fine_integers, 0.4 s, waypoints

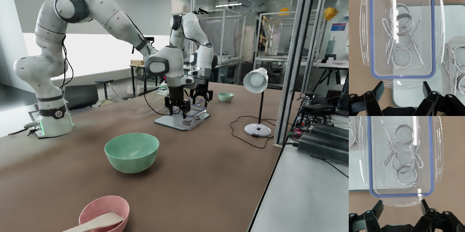R 515 -145 86, 1 12 -99, 100 0 1, 79. L 515 86 84, 0 -17 -98, -100 1 0, 79. Camera 1078 -961 465, -55 76 -36, 81 58 -1
51509,-14518,8604,-21672,-21633,-1342,7921,51474,8556,8404,21175,-21410,1872,7917

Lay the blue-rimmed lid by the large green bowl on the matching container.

51877,-15074,6815,-21834,-21593,-1093,3854,51862,7984,7563,21130,-21395,1818,3960
